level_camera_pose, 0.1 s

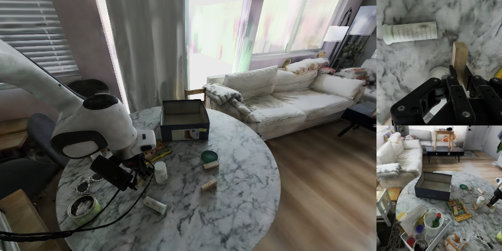R -167 491 372, 9 98 15, -85 0 53, 16. Camera 582, 0 57 82, 100 0 0
R458623343509598515415500553016

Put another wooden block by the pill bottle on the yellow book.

R458608349507599515409500541000
